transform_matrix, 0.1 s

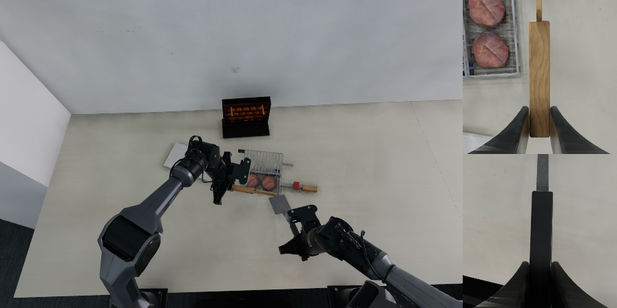R 147 -157 131, 7 8 -99, 21 -98 -7, 16. L 330 43 132, -3 -26 -96, -98 20 -3, 15. Camera 33 26 915, 46 1 -89, -1 -100 -2
right matrix: 0.975 0.211 0.074 0.147 0.205 -0.975 0.083 -0.157 0.090 -0.065 -0.994 0.131; gripper: 0.016
left matrix: -0.201 -0.979 -0.029 0.330 -0.943 0.202 -0.263 0.043 0.264 -0.025 -0.964 0.132; gripper: 0.015

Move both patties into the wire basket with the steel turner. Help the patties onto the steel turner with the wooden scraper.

right matrix: 0.907 0.413 0.080 0.146 0.394 -0.900 0.184 -0.176 0.148 -0.135 -0.980 0.113; gripper: 0.000
left matrix: -0.378 -0.921 -0.099 0.309 -0.883 0.391 -0.260 0.078 0.278 -0.011 -0.961 0.123; gripper: 0.000
